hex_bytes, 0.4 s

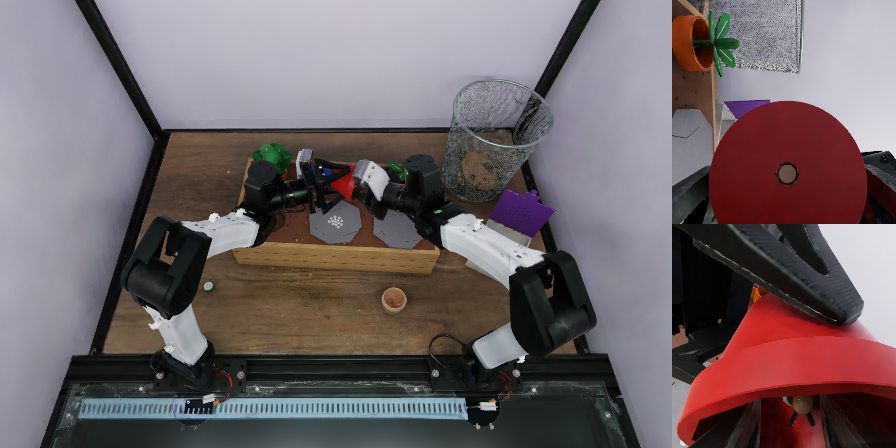R 38 714 543, -77 34 53, 43 -33 84, 30. L 17 700 544, 96 1 29, 1 -100 0, 75. Camera 938, 0 85 53, 100 0 0

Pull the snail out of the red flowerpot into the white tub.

7F77FB80C7F37FD7F5AE48097E37F180D7F97EC659
